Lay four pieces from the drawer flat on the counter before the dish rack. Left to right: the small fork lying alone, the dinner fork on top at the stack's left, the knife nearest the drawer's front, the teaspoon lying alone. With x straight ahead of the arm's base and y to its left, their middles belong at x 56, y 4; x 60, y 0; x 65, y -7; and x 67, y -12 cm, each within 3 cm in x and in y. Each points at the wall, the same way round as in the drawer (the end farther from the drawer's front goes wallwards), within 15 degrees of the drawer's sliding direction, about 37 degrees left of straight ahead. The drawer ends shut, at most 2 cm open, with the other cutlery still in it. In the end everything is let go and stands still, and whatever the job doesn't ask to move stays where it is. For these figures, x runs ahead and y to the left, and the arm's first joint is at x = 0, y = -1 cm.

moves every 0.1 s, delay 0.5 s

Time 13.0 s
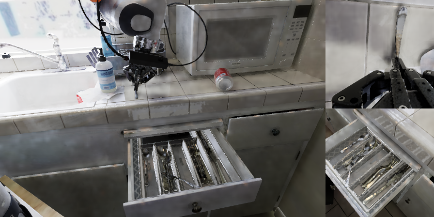C530 R468577425470595510406472480008e423461332

hold
hold
hold
hold
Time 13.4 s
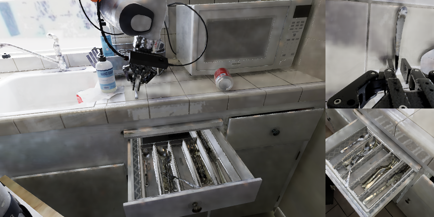C530 R467577425470595510406472480018e423461331

R500492499
R500483499
R501475492
R502474486
R503479483
R502483485
R501492493
R500499498
R500502501
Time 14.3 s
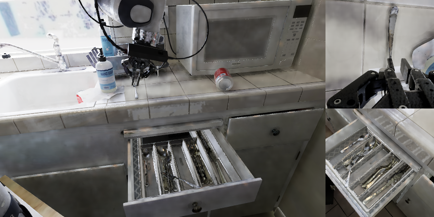C530 R468569423470595510406472480018e422460327

hold
hold
hold
R510502490501500499522
